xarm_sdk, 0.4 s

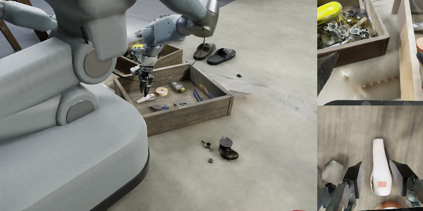R 284 99 62, -19 4 -98, 27 96 -1, 40. L 302 325 224, 79 -22 -57, -26 -97 1, 101. Camera -429 -732 775, 57 58 -59, 71 -70 0
right.set_servo_cartesian([283.7, 98.5, 62.0, -179.1, -11.4, 164.2])
right.set_gripper_position(337)
left.set_servo_cartesian([302.4, 325.4, 224.3, 178.7, -55.5, -14.0])
left.set_gripper_position(850)

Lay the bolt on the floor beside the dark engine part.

right.set_servo_cartesian([272.5, 41.8, 95.5, -179.9, -13.4, 170.9])
right.set_gripper_position(285)
